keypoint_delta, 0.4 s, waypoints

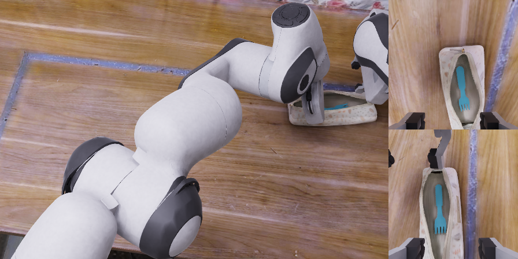R 377 1002 669, -28 96 -1, 3 1 100, 53. L 278 1001 621, 37 93 -2, 7 -1 100, 52. Camera 1112, 0 88 47, 100 0 0

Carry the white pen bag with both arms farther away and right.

R499500500500500497500499506 L494499498494502505493502496
